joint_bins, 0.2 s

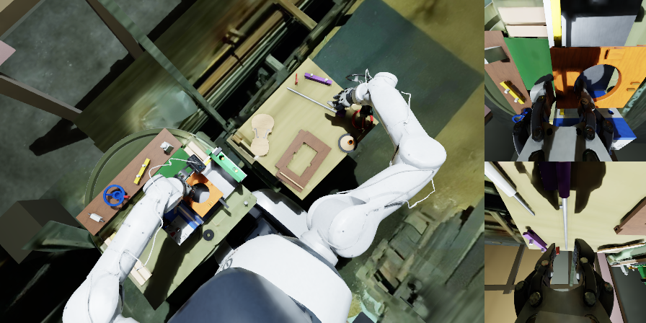R joints 34 18 -56 -60 146 46 -18, 187 -704 93, 32 7 -94, -25 97 -1, 33. L joints -7 -80 26 -81 8 -17 -51, 391 -18 154, 0 -17 -98, -100 0 0, 39. Camera 231 -151 1132, 7 -8 -99, -73 -68 0

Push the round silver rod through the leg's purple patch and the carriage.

123 126 129 128 130 127 130 71 128 128 128 128 128 128 128 0
